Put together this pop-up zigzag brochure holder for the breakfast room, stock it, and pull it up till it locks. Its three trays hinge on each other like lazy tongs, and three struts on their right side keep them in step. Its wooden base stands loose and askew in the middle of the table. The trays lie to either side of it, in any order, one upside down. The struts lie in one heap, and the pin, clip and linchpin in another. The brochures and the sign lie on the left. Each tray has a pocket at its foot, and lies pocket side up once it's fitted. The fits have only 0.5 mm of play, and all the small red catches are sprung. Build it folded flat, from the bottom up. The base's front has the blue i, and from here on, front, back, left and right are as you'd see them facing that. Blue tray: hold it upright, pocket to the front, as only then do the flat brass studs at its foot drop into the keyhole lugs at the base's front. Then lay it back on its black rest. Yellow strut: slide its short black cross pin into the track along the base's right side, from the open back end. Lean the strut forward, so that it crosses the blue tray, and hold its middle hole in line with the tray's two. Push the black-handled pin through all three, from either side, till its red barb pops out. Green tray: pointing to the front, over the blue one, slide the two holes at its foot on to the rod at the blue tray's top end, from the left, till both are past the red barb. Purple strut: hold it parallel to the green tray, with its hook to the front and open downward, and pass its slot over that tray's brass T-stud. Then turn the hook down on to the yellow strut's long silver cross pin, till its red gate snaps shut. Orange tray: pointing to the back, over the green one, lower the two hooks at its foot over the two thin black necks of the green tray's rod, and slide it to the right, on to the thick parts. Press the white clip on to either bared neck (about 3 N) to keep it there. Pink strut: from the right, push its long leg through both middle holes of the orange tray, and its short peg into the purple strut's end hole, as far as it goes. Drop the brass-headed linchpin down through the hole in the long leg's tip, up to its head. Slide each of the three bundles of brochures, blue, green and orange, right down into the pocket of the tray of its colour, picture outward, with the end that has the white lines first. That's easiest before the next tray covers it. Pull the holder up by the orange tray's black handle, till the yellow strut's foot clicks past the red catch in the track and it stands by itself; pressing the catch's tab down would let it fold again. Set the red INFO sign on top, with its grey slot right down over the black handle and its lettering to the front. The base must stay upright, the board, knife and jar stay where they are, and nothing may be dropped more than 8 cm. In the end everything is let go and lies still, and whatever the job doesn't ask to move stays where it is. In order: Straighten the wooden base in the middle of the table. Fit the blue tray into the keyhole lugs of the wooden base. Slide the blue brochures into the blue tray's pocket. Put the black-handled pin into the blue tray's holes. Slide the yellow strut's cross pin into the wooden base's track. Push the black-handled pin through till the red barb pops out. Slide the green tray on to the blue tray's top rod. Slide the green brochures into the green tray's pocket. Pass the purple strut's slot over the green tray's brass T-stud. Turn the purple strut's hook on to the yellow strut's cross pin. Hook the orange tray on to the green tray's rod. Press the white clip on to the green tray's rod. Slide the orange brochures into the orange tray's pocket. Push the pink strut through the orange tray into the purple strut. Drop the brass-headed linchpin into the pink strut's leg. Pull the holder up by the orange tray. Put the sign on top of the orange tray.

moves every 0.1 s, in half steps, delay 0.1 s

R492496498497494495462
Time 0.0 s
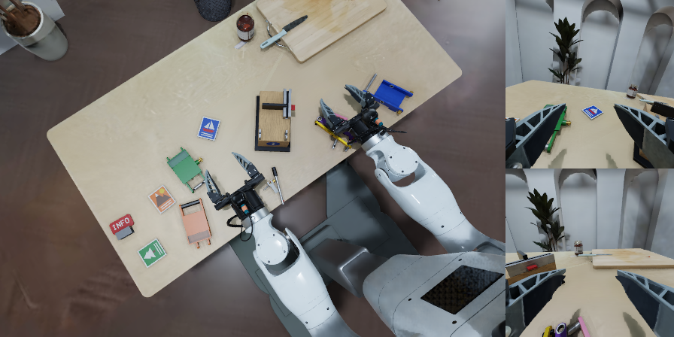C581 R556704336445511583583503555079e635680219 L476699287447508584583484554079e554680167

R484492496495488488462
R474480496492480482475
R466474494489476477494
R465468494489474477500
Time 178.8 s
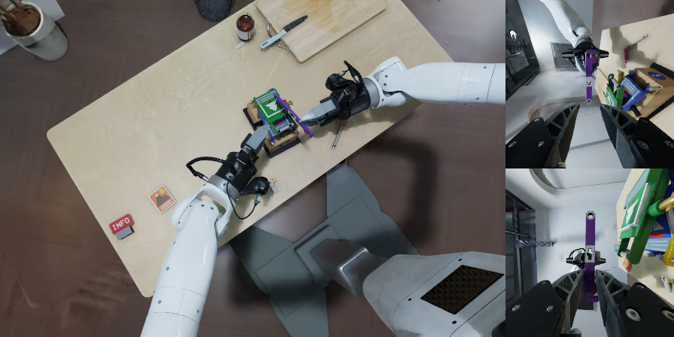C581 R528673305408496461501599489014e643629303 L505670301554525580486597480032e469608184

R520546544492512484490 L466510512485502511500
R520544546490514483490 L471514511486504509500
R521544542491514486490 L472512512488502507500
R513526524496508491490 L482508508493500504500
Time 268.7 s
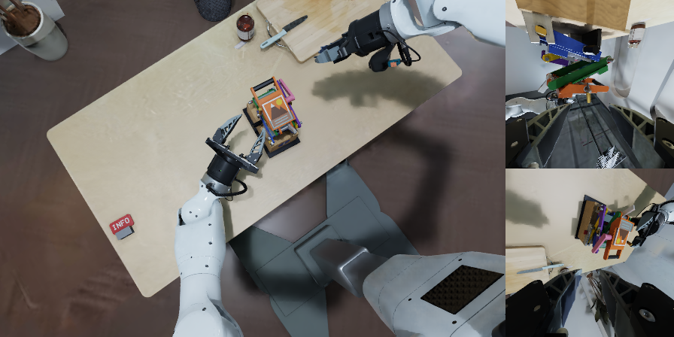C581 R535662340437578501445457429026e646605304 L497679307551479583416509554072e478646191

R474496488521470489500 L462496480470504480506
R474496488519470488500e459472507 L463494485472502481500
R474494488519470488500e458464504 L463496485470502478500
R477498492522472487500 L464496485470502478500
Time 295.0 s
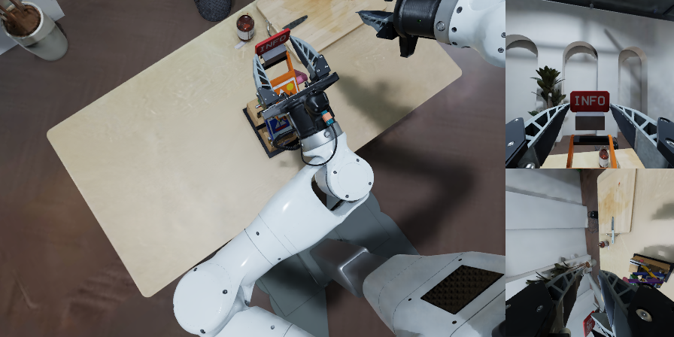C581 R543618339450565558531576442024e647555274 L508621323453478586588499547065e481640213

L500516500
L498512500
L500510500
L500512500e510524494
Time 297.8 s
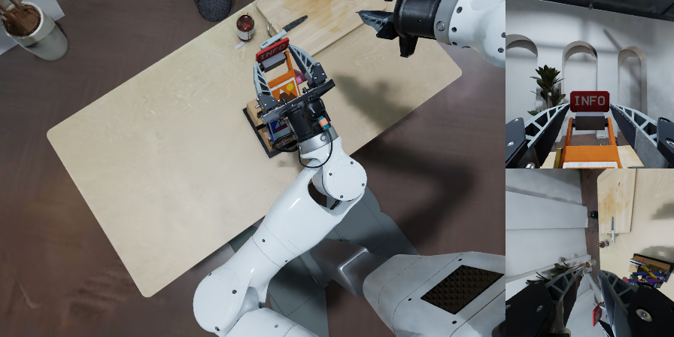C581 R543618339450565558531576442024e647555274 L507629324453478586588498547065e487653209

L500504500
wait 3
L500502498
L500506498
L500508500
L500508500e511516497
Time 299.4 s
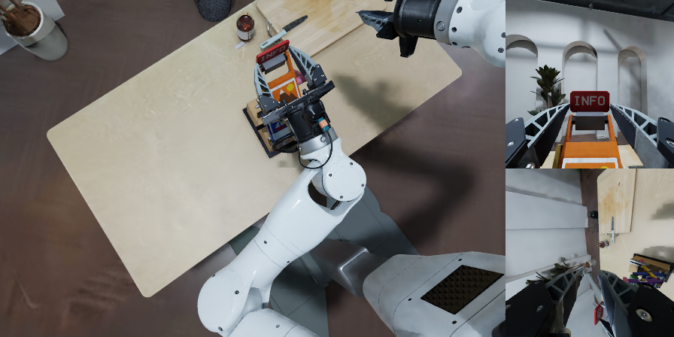C581 R543618339450565558531576442024e647555274 L508630324453478586588498547065e489656208

hold
L500500500502500500514
L500500500502500500512
L500500500500500500510
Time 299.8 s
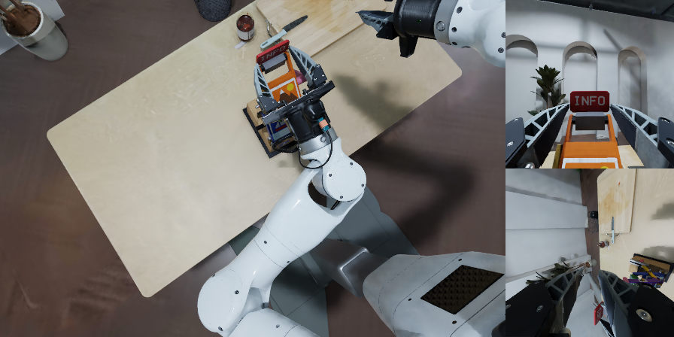C581 R543618339450565558531576442024e647555274 L508630324453477586588498548075e489656208

hold
L500496500
L500496500
hold
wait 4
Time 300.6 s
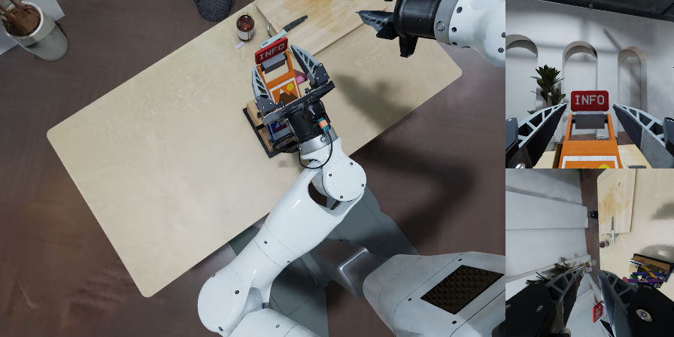C581 R543618339450565558531576442024e647555274 L508630324453478586588498547076e489656207

L508504483
L516508469
L528516453
L531516448
L530514454e514528466
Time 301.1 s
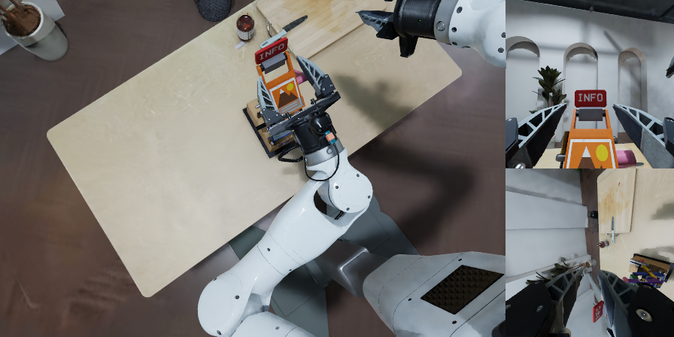C581 R543618339450565558531576442024e647555274 L512631315453477585588498548076e489658204

L523512462e518530467
L516512469
L514508475
L511506480
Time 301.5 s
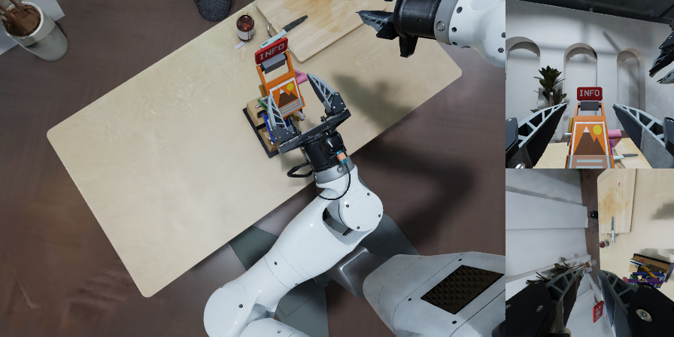C581 R543618339450565558531576442024e647555274 L515631309453477585588497548076e492662199

L510506486e517520481
L507504487e520524478
L507508487
L508506485
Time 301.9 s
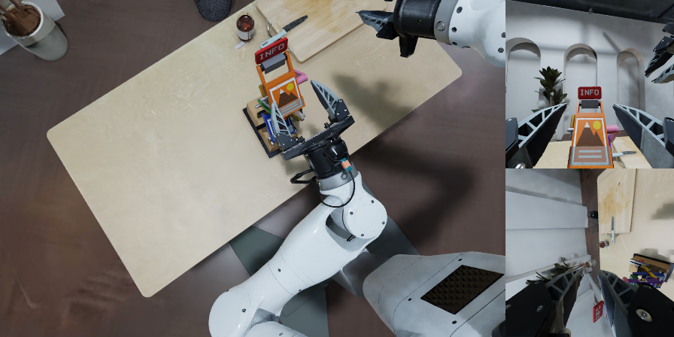C581 R543618339450565558531576442024e647555274 L517632306453477585588498548076e494665197

L508504485
L507506489e517518481
L505506495e516516485
L500506498
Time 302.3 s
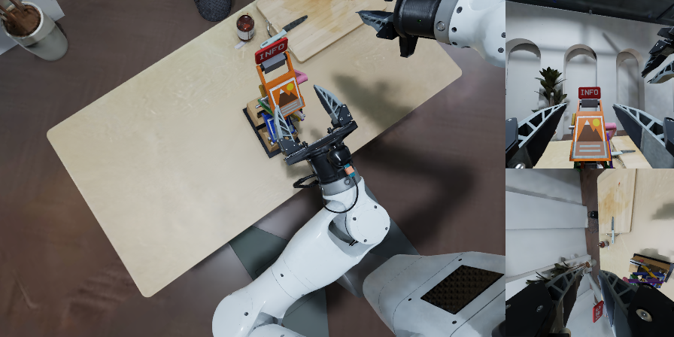C581 R543618339450565558531576442024e647555274 L518632305453477585588498547076e495666195

L500502498
hold
hold
hold
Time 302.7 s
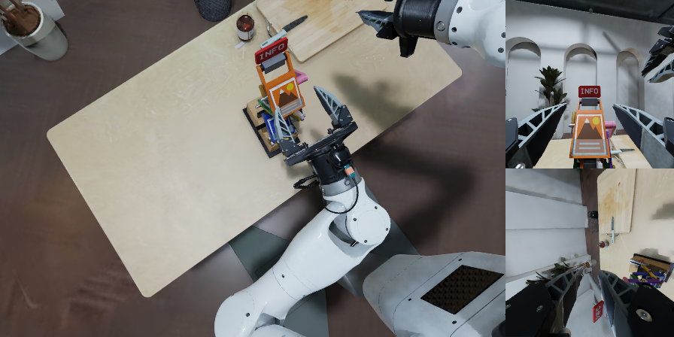C581 R543618339450565558531576442024e647555274 L518632304453477586588498547076e496667194

hold
hold
hold
hold
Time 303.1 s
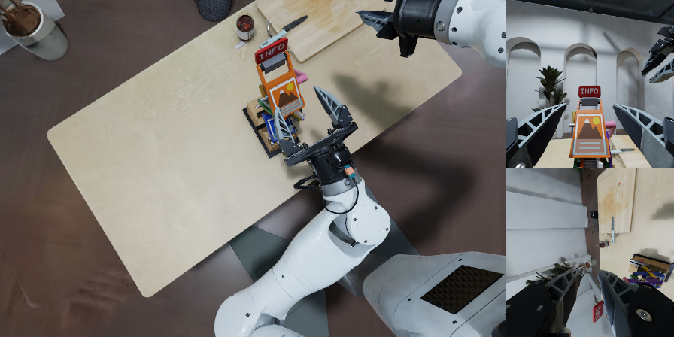C581 R543618339450565558531576442024e647555274 L518632304453477586588498547076e496667194

hold
hold
hold
hold
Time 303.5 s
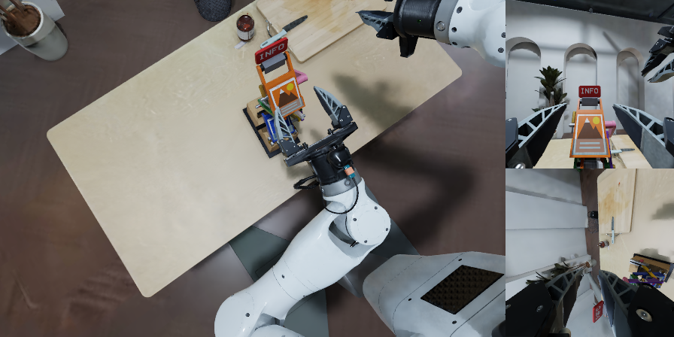C581 R543618339450565558531576442024e647555274 L518632304453477586588498547076e496667194

done
